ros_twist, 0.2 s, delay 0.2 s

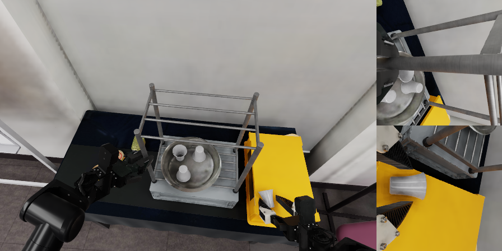R 450 -299 147, 66 18 -73, 26 -97 0, 66. L 493 192 349, 74 -47 -47, -53 -85 0, 18. Camera 152 3 1051, 57 7 -82, 12 -99 0

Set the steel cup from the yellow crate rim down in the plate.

right_twist: {linear: {x: -0.001, y: 0.002, z: 0.000}, angular: {x: 0.01, y: -0.01, z: 0.01}}
right_gripper: {position: 0.000}
left_twist: {linear: {x: 0.000, y: 0.000, z: 0.000}, angular: {x: 0.00, y: 0.00, z: 0.00}}
left_gripper: {position: 0.000}
